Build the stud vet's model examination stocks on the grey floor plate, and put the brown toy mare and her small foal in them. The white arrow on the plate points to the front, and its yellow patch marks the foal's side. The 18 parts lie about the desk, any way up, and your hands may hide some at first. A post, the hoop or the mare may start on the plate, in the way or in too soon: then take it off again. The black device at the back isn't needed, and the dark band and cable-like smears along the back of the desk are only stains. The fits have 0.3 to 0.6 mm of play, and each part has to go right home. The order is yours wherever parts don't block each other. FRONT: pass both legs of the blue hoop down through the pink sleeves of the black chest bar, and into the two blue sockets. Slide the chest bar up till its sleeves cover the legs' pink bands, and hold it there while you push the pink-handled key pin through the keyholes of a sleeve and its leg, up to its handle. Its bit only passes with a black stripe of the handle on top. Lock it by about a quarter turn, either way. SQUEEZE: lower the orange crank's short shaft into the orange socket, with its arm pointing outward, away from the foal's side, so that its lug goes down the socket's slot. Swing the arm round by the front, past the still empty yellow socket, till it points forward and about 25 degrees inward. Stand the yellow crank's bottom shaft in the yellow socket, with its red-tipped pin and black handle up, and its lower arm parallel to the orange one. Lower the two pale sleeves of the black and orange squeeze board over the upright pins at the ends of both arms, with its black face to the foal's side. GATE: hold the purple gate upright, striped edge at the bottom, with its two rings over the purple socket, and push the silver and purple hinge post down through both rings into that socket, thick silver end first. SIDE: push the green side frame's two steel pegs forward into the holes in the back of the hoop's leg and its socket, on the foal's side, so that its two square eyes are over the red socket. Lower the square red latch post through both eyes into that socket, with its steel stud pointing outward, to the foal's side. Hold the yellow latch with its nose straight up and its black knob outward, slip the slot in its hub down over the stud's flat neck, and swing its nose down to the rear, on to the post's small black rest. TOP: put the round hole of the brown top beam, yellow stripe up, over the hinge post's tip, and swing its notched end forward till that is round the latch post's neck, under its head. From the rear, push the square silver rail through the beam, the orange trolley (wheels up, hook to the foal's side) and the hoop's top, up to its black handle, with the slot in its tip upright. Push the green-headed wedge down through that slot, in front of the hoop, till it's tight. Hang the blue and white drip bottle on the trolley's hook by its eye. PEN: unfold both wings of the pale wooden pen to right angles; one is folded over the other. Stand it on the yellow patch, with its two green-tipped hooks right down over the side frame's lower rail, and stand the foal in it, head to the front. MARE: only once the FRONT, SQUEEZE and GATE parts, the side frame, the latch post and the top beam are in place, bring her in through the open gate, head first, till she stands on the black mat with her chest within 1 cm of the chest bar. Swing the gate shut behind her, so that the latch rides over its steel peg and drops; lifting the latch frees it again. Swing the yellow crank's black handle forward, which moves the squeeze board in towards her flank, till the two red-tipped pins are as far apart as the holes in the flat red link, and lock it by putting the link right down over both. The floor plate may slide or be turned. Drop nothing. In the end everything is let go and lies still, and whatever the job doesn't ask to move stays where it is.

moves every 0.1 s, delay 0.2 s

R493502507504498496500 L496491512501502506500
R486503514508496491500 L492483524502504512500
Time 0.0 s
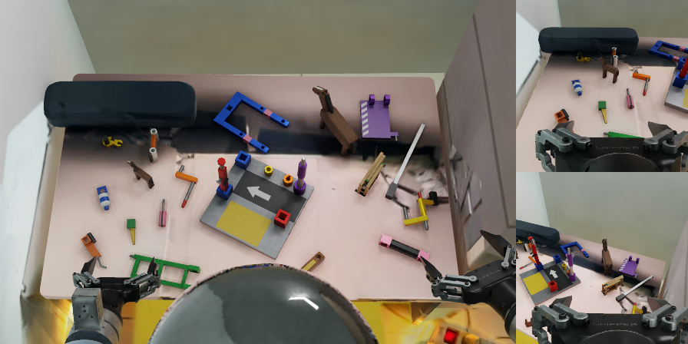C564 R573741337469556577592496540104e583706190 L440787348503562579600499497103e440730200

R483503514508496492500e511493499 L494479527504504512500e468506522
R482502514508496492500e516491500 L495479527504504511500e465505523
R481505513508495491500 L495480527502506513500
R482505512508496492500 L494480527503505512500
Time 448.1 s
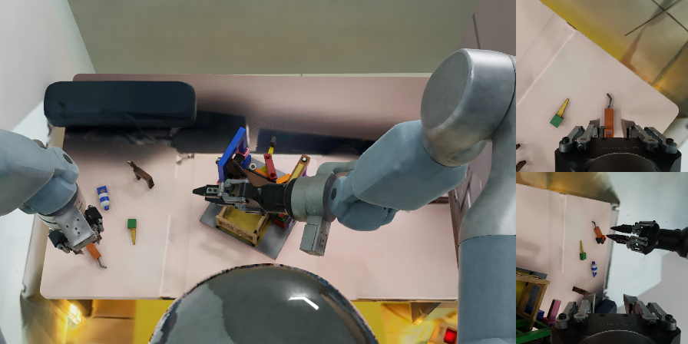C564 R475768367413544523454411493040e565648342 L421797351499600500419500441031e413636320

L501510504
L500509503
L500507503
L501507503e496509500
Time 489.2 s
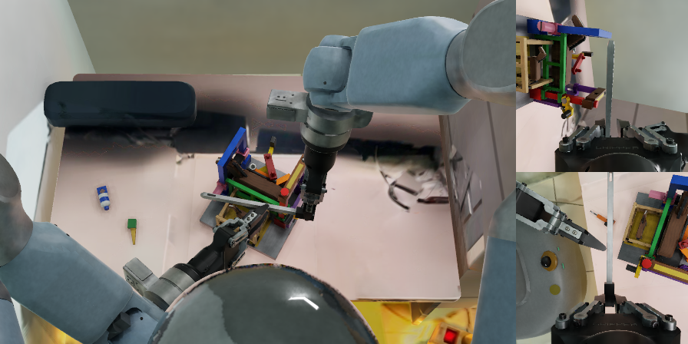C564 R521758353492595470519531593014e566616333 L502754352563528573506405532019e413655322

R512498493502503497490 L487489493486502503505e503446497
R525497486505507493490 L489492495486502504500e507448496
R527496483504507493490 L493493496489502504500
R528496484502506495490e499480488 L493493496489501503500
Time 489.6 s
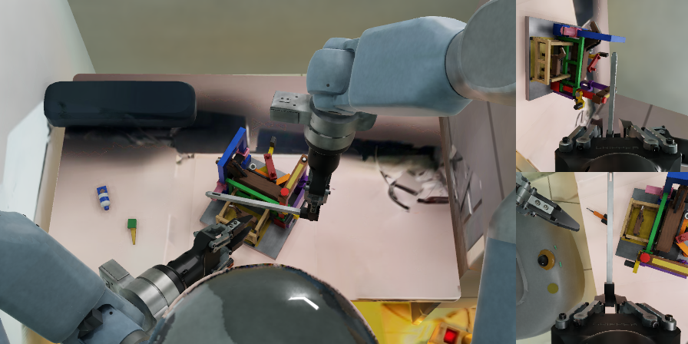C564 R527758352496597475525525593014e566612331 L498752349564543564510413549024e411641320

R532495490502507495490e495480488 L492494495487501503500
R536495494502507493490 L492493497489501503500
R533494496501506495490 L492493498489501502500
R535494498500506496490 L491495497488501502500
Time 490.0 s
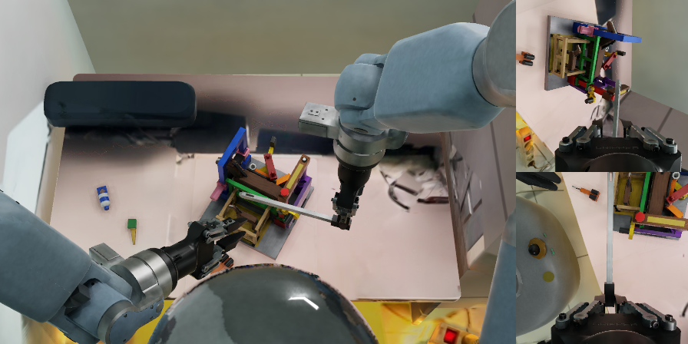C564 R541756348502598478537519591014e569605326 L495749346563557552514425565024e411624315

R534494500500506496490e495489493 L491493499489501503500
R533496500500506496490e491490495 L491495499489500503500
R536497502501506495490 L491496500489498503500
R534498502501506496490 L491498500489498503500
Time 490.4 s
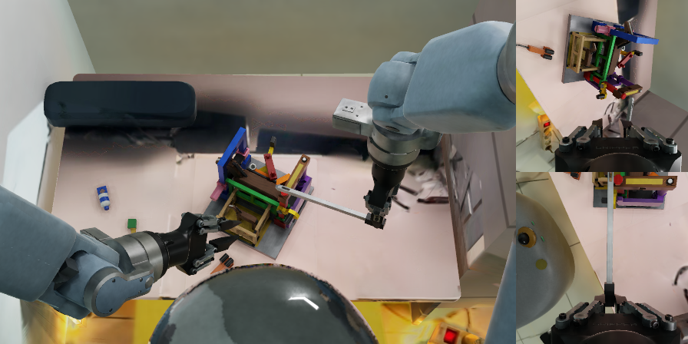C564 R553754348505598479544517588014e570602324 L493748344562566542516437576024e412615310

R524512505506504499490 L493501501489496503500
R518526508510502501490 L494503502488493503500
R511525499507502502490 L497502500491495502500
R498526498507500503490 L497504502493494501500
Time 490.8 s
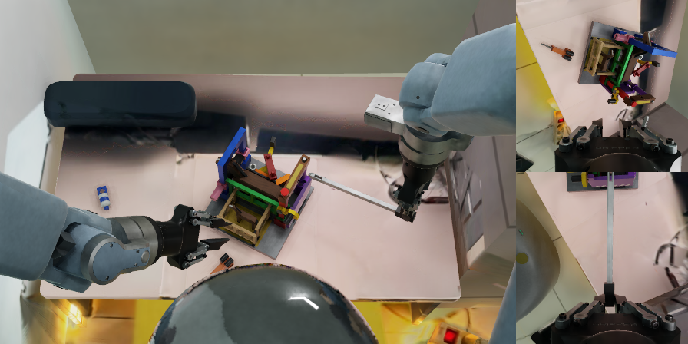C564 R564758352506599488550508586014e574603323 L489749343557576533513453587024e413609307

R486530502509497505490 L496509501492491502500
R482531499507497505490 L497510500492491503500
R489518497503498503490 L498512499492490503500
R495505497 L497515500491487503500
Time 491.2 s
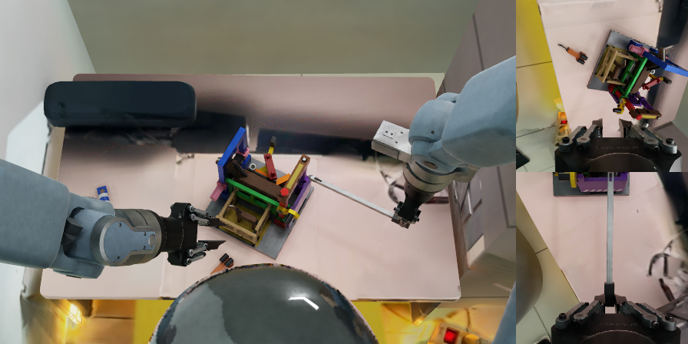C564 R562770353500600499548500588014e579608326 L488752343551580530503463593024e414609308

R498500501 L497518499489485503500
R498500501e508502498 L497518500489485503500
R498500501e509503498 L497520500490485502500e497518510
R497500501 L496522499491485502500e495522510
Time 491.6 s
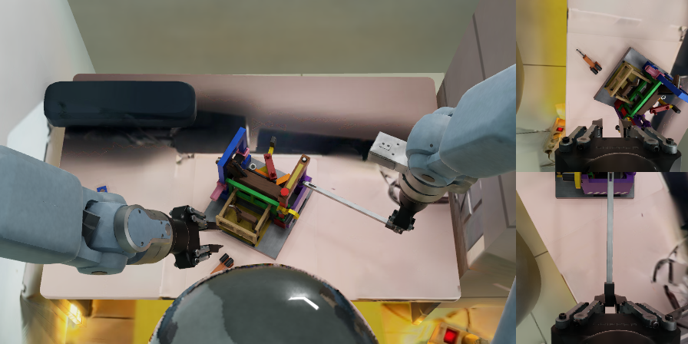C564 R562771352500600499547501588014e580610327 L485759344541587528483477596024e415613311

R498500501 L495526499491484501500
L496529499492483501500
L495533498493482501500
L496536496493483500500
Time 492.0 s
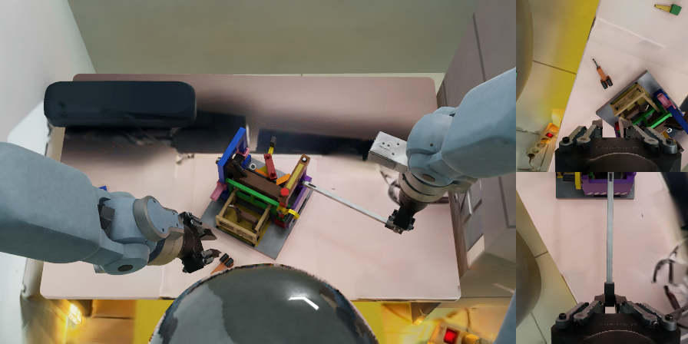C564 R561771352499600499547501588014e582611326 L483769343533591526461489591024e414621315

L495535496494484500500
L495531497496486500500
L497525497497489499500e493529505
L499515498498494499500e493518501
